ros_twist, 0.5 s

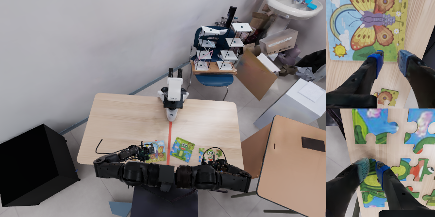R 116 -286 23, 2 17 -99, 100 -4 1, 12. L 167 134 74, 9 -41 -91, -97 -23 1, 19. Camera -101 25 1319, 46 3 -89, 7 -100 1

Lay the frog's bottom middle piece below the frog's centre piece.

right_twist: {linear: {x: -0.004, y: -0.002, z: -0.006}, angular: {x: 0.00, y: 0.01, z: 0.00}}
right_gripper: {position: 0.006}
left_twist: {linear: {x: 0.000, y: 0.000, z: 0.000}, angular: {x: 0.00, y: 0.00, z: 0.00}}
left_gripper: {position: 0.020}
